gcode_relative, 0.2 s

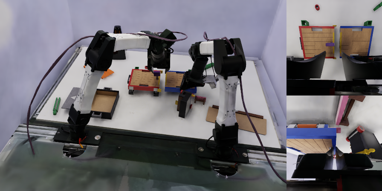R 338 -132 61, -1 18 -98, -100 -4 0, 6. L 381 -4 133, 63 -1 -77, 4 -100 5, 58. Camera -714 -79 863, 77 11 -63, 14 -99 0

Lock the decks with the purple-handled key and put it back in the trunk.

T1 G91 G1 X0.0 Y0.0 Z0.0 A0.0 B0.0 C0.0 S0.0
T2 G91 G1 X0.6 Y0.5 Z-1.1 A0.2 B0.0 C0.4 S57.5
